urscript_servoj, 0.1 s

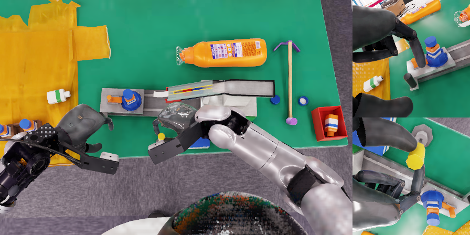R joints -36 -5 58 -78 27 36 6, 306 48 110, -32 40 -86, 73 68 4, 16, tips 27 128 103, 34 122 150, 23 95 76, -2 102 77, -25 106 74. L joints -11 42 -29 -114 -39 -37 -2, 308 205 139, -4 -23 -97, -85 52 -9, 45, tips 48 -119 121, 48 -137 149, 20 -97 66, 0 -104 68, -17 -108 66. Camera 145 9 985, 24 0 -97, -1 -100 0
servoj([-0.6323, -0.0927, 1.0191, -1.3676, 0.4633, 0.6241, 0.1080]) # right
rq_move(214) # right
set_thumb([0.027, 0.128, 0.103]) # right
set_index([0.034, 0.122, 0.150]) # right
set_middle([0.023, 0.095, 0.076]) # right
set_ring([-0.002, 0.102, 0.077]) # right
set_little([-0.025, 0.106, 0.074]) # right
servoj([-0.1921, 0.7400, -0.5055, -1.9976, -0.6781, -0.6376, -0.0391]) # left
rq_move(141) # left
set_thumb([0.048, -0.119, 0.121]) # left
set_index([0.048, -0.137, 0.149]) # left
set_middle([0.020, -0.097, 0.066]) # left
set_ring([0.000, -0.104, 0.068]) # left
set_little([-0.017, -0.108, 0.066]) # left

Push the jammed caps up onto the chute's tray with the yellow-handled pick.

servoj([-0.6440, -0.0985, 0.9823, -1.4440, 0.4166, 0.6861, 0.1738]) # right
rq_move(226) # right
rq_move(127) # left
set_thumb([0.048, -0.120, 0.120]) # left
set_index([0.048, -0.136, 0.148]) # left
